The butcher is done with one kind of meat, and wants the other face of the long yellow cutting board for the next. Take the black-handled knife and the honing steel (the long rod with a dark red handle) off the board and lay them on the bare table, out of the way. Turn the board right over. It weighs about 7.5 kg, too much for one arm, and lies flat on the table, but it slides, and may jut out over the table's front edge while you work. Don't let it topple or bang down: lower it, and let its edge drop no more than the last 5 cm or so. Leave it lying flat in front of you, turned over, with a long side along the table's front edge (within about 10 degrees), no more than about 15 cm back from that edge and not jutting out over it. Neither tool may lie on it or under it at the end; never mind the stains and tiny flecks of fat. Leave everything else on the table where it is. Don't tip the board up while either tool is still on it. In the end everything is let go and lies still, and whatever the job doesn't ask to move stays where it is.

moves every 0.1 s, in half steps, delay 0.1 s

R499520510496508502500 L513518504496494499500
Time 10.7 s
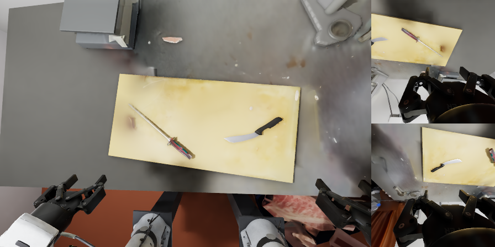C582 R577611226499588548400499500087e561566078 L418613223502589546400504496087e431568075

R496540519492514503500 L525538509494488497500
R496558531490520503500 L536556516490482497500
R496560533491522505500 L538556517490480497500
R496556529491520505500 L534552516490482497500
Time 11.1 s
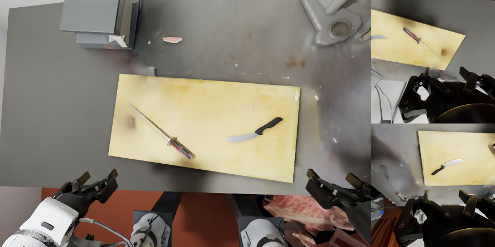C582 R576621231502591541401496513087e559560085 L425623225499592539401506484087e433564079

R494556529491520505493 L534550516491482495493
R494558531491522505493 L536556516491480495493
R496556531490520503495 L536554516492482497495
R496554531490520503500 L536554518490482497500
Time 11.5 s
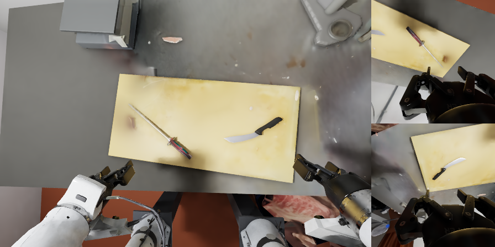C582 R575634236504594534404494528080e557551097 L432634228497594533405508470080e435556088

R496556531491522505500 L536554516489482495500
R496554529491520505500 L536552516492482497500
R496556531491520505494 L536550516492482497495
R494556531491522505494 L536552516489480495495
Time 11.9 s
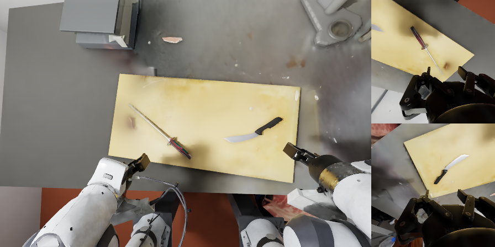C582 R574646242505596526410493543080e557545113 L440645231496597525410508457079e437549100

R494556531490520503495 L534552518489482495500
R496556531490520503500 L535554520492482497500
R496556531491522505500 L536554516492482497500
R496556531491520505500 L538552515490482497500
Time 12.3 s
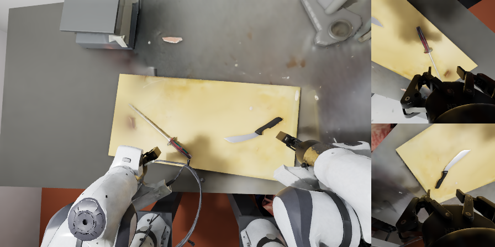C582 R573658247505598518419493558075e558541130 L447657233496598517417507445075e439544115

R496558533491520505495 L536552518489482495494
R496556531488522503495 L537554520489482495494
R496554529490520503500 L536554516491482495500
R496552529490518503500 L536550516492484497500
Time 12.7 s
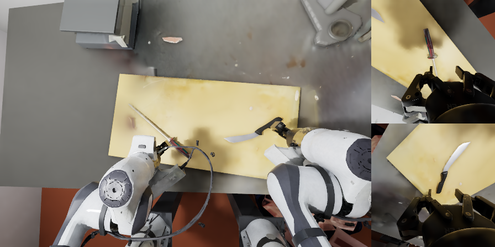C582 R572670253503599510429495570069e562541147 L455668236498600509426504433069e441541131

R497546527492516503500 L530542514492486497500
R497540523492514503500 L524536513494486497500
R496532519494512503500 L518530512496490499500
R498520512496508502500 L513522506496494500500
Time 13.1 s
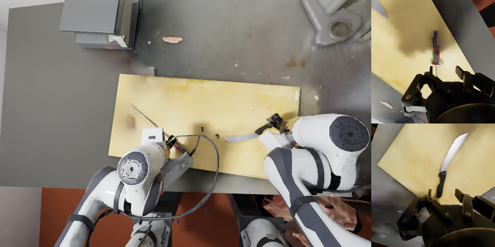C582 R571679257501600504437497578069e566544159 L460676239500600504432503426069e441541143

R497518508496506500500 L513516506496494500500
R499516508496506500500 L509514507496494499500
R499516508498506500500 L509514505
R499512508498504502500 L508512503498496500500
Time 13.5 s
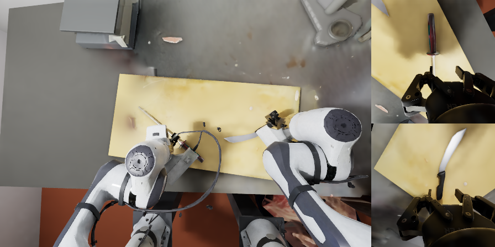C582 R571682259501600502441499580069e567545164 L463679239500600501435501424069e441542149

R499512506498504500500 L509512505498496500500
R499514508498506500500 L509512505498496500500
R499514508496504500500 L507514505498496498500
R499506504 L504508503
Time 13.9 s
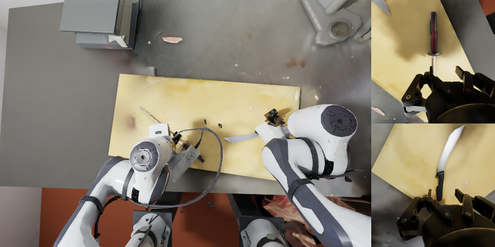C582 R571685260500600501443499582069e568546167 L464682240501600500438500422069e440542152

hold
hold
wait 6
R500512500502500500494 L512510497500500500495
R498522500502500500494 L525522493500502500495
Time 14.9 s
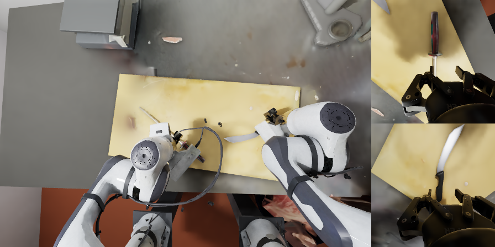C582 R571685260500600500443500582069e569547169 L465682240501600499438500422068e440543155

R496540500500500500492 L543538491500504500493
R494546503 L549546488
R497530504 L532530494
R497528504 L530528496502504502500
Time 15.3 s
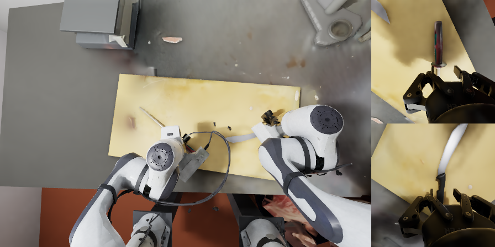C582 R570693260500600500443500582060e570549173 L474690237501600499436500423061e441545161

R496536502 L533534494
R496546502502498502493 L533544492500502500493
R499542504502498502493 L512538501500500500493
R502524504502500500492 L491522507502500500493
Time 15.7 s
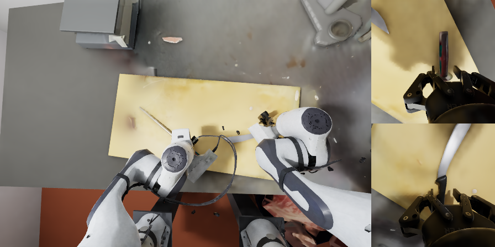C582 R569701260499600500443499582053e571552178 L479697236501600499435500424054e442547168

R500518502 L498520502
R499512504500500500460 L504512498502500500460
R500506504500500500460 L500504500500500502460
R500500504500500500460 L500498502500502502460
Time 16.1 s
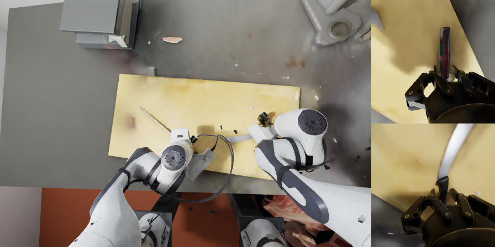C582 R569703260500600500443500582040e571553180 L479700236501600499435500424040e442548171

R500500502500500500460 L498498500500502500460
R500500502500500500470 L498500500500500500469
R500500502500500500475 L498500500500500500473
R500500502500500500475 L498500500500500500473
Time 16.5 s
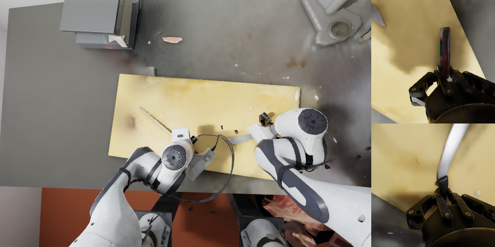C582 R569703260500600500443500582024e571553179 L479700237501600499435500424026e442548170

R500500502500500500475 L498500500500500500473
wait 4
R500484500 L500484498
R500466500 L500466498
R501440508 L501438510
R500426514500502502490 L500424520502496500490
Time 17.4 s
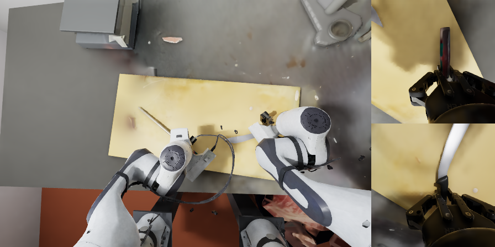C582 R570697261501600501443500582024e571551177 L478694237501600500435500424026e442546166

R503440526500504502490 L498438531502494500490
R506460532498504502490 L494458535502494500490
R502488520 L499484522
R501498506 L499494510
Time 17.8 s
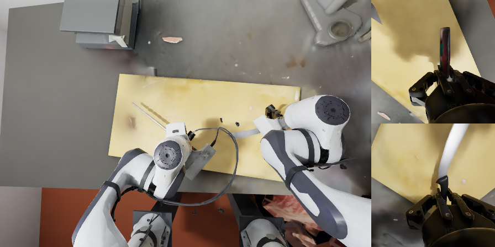C582 R571687267500600500445500584024e570549173 L477684243501600501438502421026e442544159

R498502496
L502498502
L502498504
L502498504
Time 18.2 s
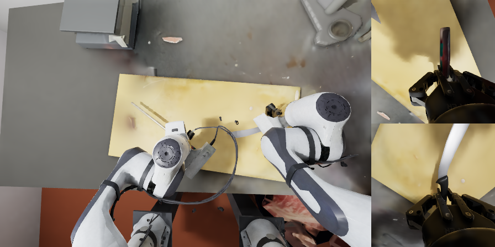C582 R570688266500600500445500584024e570549173 L477685242501600501438501422026e442544160

L502498504
hold
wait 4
R504500520500504500490 L495500527502496500490
R509500539500508500490 L492500553504492498490
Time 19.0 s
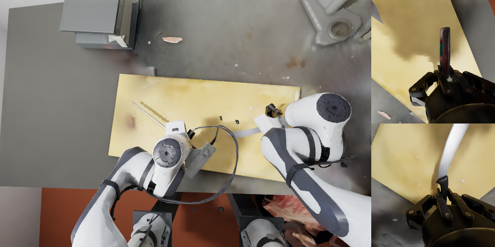C582 R570687267499600501446499584024e570550175 L478684244501600501439502421026e441545162

R513502557500510500490 L487502574504490498490
R515504557498510498490 L487504572504490500490
R513502555500510498490 L490502570504490500490
R507502537498508498490 L494500547504494500490
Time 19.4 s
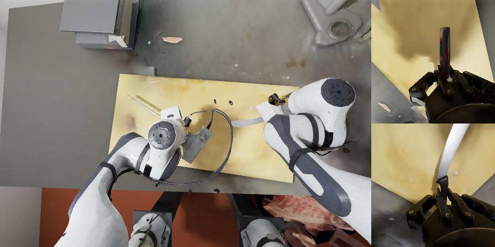C582 R573687279499600501452498588024e572554181 L475684259503600505446506416026e440548170

R509504539498508498490 L492502547502494500490
R512502547498508498490 L491500558504492500490
R513502559500510498490 L489500576504490500490
R511504539498508498490 L492504551502494500490
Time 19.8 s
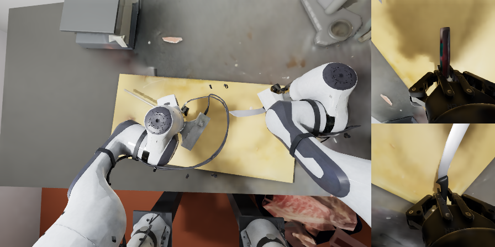C582 R575688288499600501458499591024e573558186 L473685271504600507451508413026e439551176

R509502537498506498490 L494502547502494500490
R512500545500508498490 L493498557504492500490
R513502559500510498490 L487500576504490500490
R509506539498508498490 L492504551502492500490
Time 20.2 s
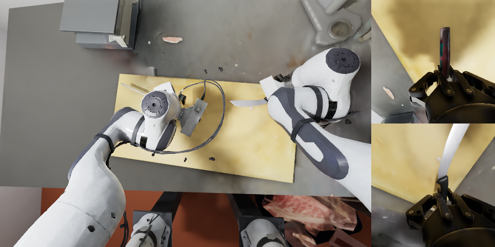C582 R577688297499600502463498593024e573563192 L471685283504599510457511411026e438555183

R509504539498508498490 L496502549504494500490
R512500545498510498490 L493498557504492500490
R513502557498510500490 L487500576504490500490
R509504541498506500490 L490506552502494500490
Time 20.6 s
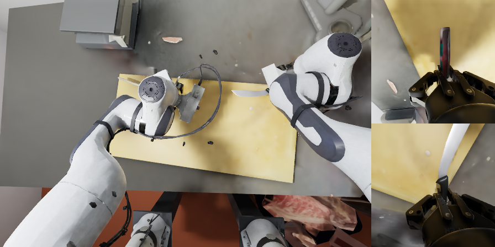C582 R579688306499600501469499595024e574569198 L469685295505599512463513408026e438560189

R509502539500508498490 L496502549504494500490
R509500543500510498490 L493498557504490500490
R511502557498510498490 L487500576504490500490
R511506541498506498490 L492504551502494500490
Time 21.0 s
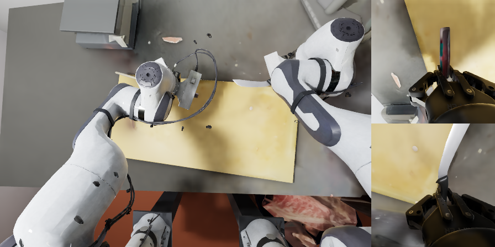C582 R581688315499600501475499597024e574576203 L467685307505599515469516406026e438566195

R511504539498508498490 L496500549502494500490
R507504543500510498490 L495498557504490500490
R511506557498510498490 L489500576504490500490
R509510541498508498490 L494506553502494500490
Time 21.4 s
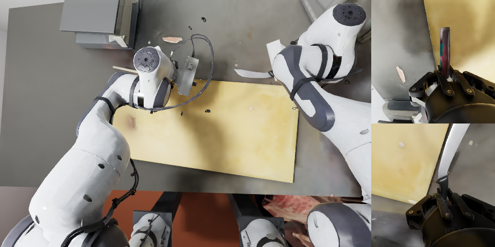C582 R583689324500600501481499598024e574585209 L465686319504598518475519405026e439573201

R508514533498508500490 L496502549502492500490
R506520533500508500490 L493500559504490500490
R507528541500508498490 L489504574504490500490
R504522530498506496490 L492508553502494498490
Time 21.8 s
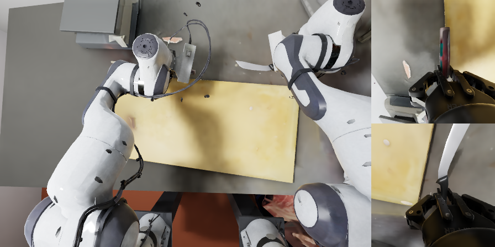C582 R584693331499600501487499599024e574597214 L463686331504598521482521404026e440582207

R502524520 L498518547502494500490
R502530516498502498490 L498528549504492500490
R504542518500504500490 L497538555504492500490
R501542512 L499552540504494500490
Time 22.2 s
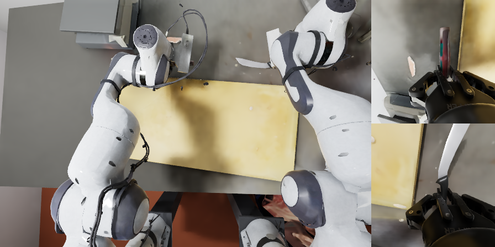C582 R585700335499600501489499599024e574610217 L462692341504597523487523404026e441595213

R501530506 L499556526
R498516502 L502540514
R498518500 L503528510
R498522500 L500518504
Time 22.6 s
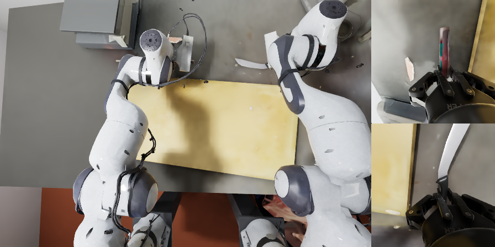C582 R585705336499600501490499599024e574618218 L461702344503597524489524404026e442606216

R500520500 L502520500
R500518502 L504522501
R498508500500500498523 L502508504502500500521
R498502500500500498524 L502500504500500500521
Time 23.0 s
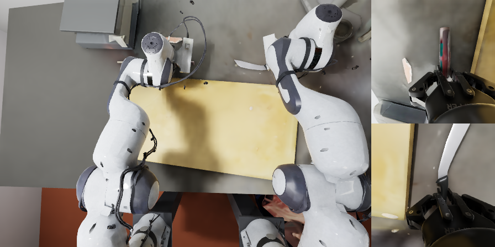C582 R585708336499600500490499599024e573620218 L462705344504597524489524404026e442608216

R498500500500500498524 L502500500500500500521
R500502500500500498516 L504502498500500500514
R500502500500500498507 L504504498500500500505
L504504498
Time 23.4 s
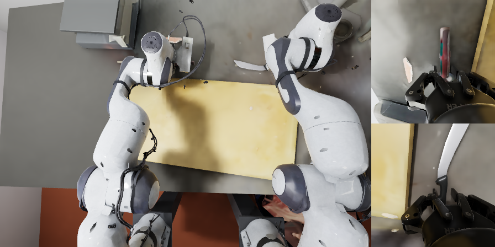C582 R585708336499600501490499599047e573620218 L462705345504597524490524403047e442608216

L502502500
hold
hold
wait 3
R500480498 L500478500
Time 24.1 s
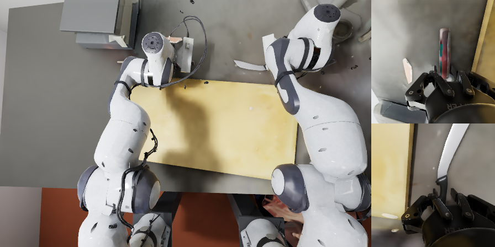C582 R585708336500600501490499599047e573619218 L462705345504597524490524403047e442607216

R500460498 L500458500
R495430495 L487432494498504502500
R491418489 L476426489496506502500
R474448473498488500485 L453456482492514501483
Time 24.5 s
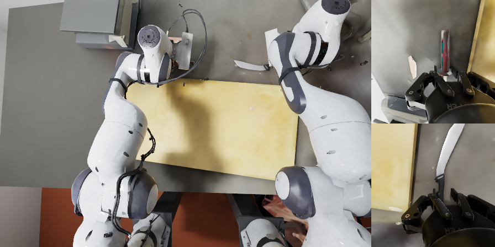C582 R584696336500600501490499599047e573610217 L460693344503597523487523404047e441602215

R463482462498478500485 L437490478486522502483
R463506464500478500487 L441510481488518501487
R465504464502478500482 L446504487490518501482
R461500459500476500485 L447498482488522503486
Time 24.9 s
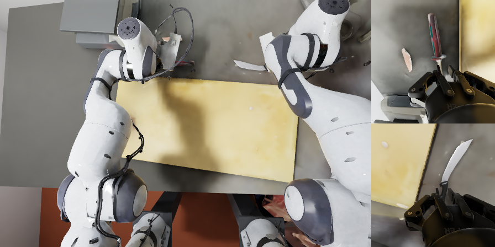C582 R577693329500600500474499597030e571595213 L447692340503599514473515405028e435600215

R457504459500476500487 L439500481488518503489
R461520464500476500486 L439516483488520503487
R470530467500478500489 L454530484488522503489
R481526476500486500489 L471526492492514503492
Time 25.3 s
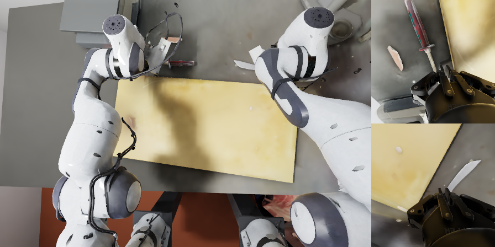C582 R569697322500600500458500591009e569587211 L435695336502600504458505409005e432602215

R490524487502490500493 L486524498496508500500
R497526494500492500500 L498526496496506502500
R497532494500494500500 L498532498496504502500
R498526498500494500500 L496526500498504502490
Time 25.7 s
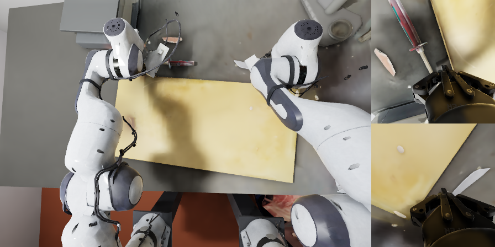C582 R568703320500600500454500589002e569587210 L434701335501600501454502411005e431608217

R498512498 L496514500
R498510498 L496510499498502500500
R498512498502496500490 L498512498498504500500
R498516498 L498514500
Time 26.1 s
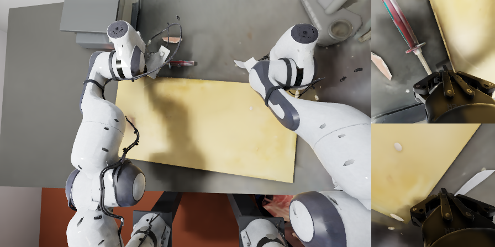C582 R568705320500600500452500588002e569589211 L433704335501600500452501412000e431611217

R498516496500496500498 L500514500
R498514498 L500514500500502502500
R498508500 L500510502
hold
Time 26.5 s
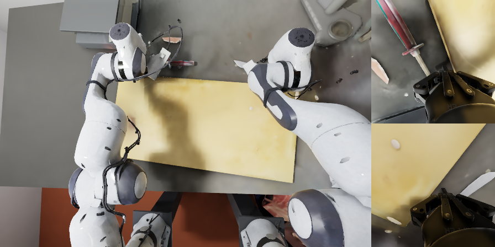C582 R568709320500600500451500587000e569590212 L433707335501600500451500413000e431613218

L496498502
L496498499
hold
hold
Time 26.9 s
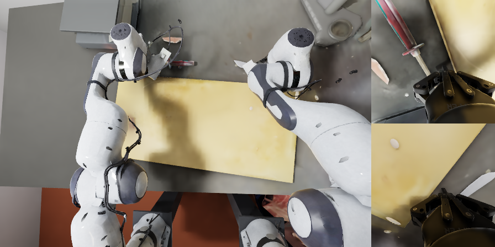C582 R568708320500600500451500587000e569590212 L433707335500600500451500413000e432614218

hold
hold
hold
hold
hold
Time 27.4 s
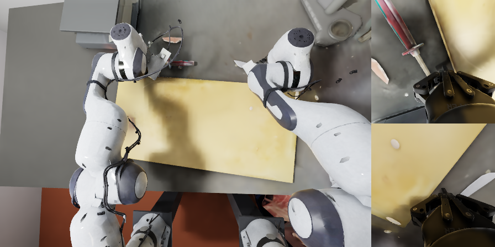C582 R568708320500600500451500587000e569590212 L433707335500600500451500413000e431612217

hold
R501498494 L499500494
R497498488 L501500488
R493500479 L500500480
R491500475 L499500474
R493500473 L498500468
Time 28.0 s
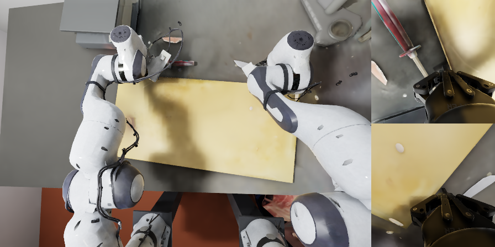C582 R567708316500600501450499587000e569587210 L433707332500600500451500413000e431606216

R492500469 L502500464
R491504457 L501502445
R490506453 L502504437494500499500
R490506455 L498506438
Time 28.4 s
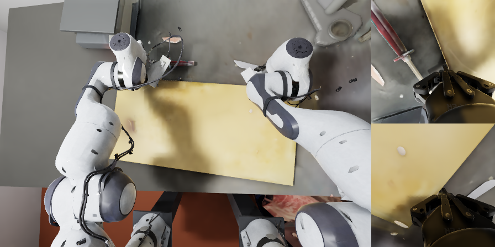C582 R565707311500600502450498587000e569582208 L433706325500600502451502413000e429596213

R491506459 L496506438
R492506455 L500508419e496434470
R493506444494500501500 L499502411e496420464
R494506450 L499506413492498499500e498442470
